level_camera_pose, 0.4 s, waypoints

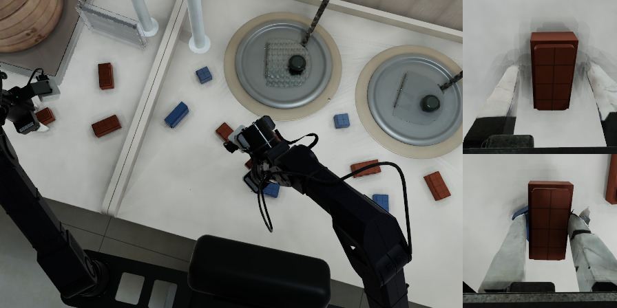R 64 894 169, -16 97 17, 73 0 68, 31. L -476 952 308, 12 99 7, 49 0 -87, 55. Camera 967, 0 97 22, 100 0 0
R516724292484597517573500568031 L381738327512599507549500413055

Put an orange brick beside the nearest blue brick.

R502732286476597508530500595019 L381738327512599506550500413054
